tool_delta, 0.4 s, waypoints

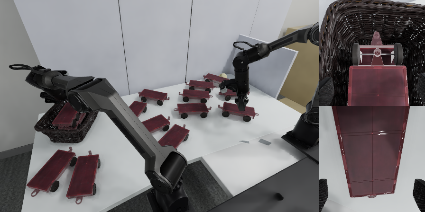R 404 481 698, 28 96 -1, 39 -10 92, 95. L -405 434 650, -4 81 58, 100 1 5, 95. Camera 569, 0 58 81, 100 0 0

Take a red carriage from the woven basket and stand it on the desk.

R500500500500500500499 L477505543499500500499
